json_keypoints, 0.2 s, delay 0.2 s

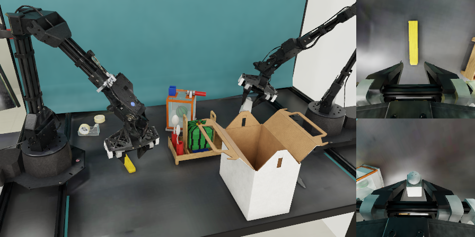R 185 -256 72, 16 38 -91, -37 -83 -42, 31. L -33 228 55, 36 8 -93, 24 -97 1, 45. Camera -811 277 627, 84 -21 -49, -24 -97 0
{"right": {"points": [164.7, -301.6, 180.9, 193.8, -234.6, 82.4, 175.2, -277.0, 61.2]}, "left": {"points": [-76.1, 218.5, 166.6, -25.2, 196.9, 55.3, -40.5, 259.7, 54.9]}}

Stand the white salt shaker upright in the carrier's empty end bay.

{"right": {"points": [132.4, -288.3, 182.5, 160.9, -221.3, 85.8, 160.1, -249.3, 71.3]}, "left": {"points": [-76.0, 218.6, 166.7, -25.1, 196.4, 55.3, -40.6, 260.1, 54.9]}}
